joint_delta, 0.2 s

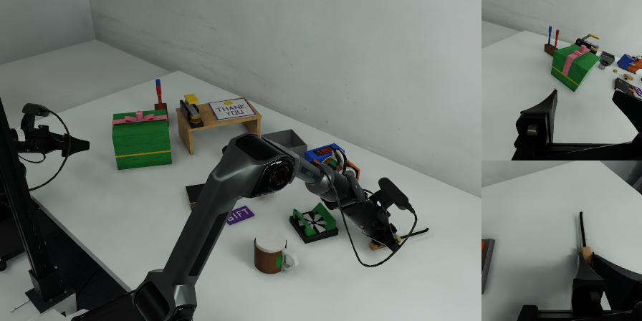R joints -11 125 -79 -49 14 62, 522 -423 16, 59 -27 -76, -43 -90 -1, 18. L joints -1 1 0 0 27 -15, 171 293 119, 91 -3 -42, 7 -97 22, 100. Camera -274 -748 738, 60 59 -54, 70 -71 -1

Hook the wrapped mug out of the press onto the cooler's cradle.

R500478494577519420482
